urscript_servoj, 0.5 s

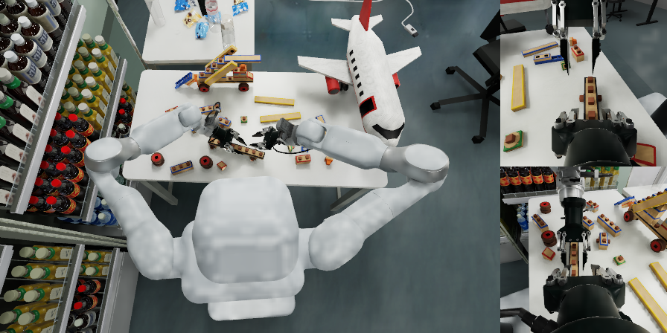R joints 39 31 -90 112 72 -22 -16, 455 -57 125, 26 66 -71, 93 -36 0, 41. L joints -23 -56 82 -78 -48 -4 55, 453 -17 43, -25 -66 -70, -93 36 -1, 47. Camera -27 -25 1216, 32 -1 -95, -6 -100 -1
servoj([0.6767, 0.5362, -1.5753, 1.9580, 1.2597, -0.3766, -0.2806]) # right
rq_move(137) # right
servoj([-0.4028, -0.9708, 1.4332, -1.3527, -0.8340, -0.0678, 0.9668]) # left
rq_move(121) # left

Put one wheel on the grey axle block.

rq_move(138) # right
servoj([-0.3920, -0.9882, 1.4382, -1.3470, -0.8285, -0.0622, 0.9591]) # left
rq_move(247) # left
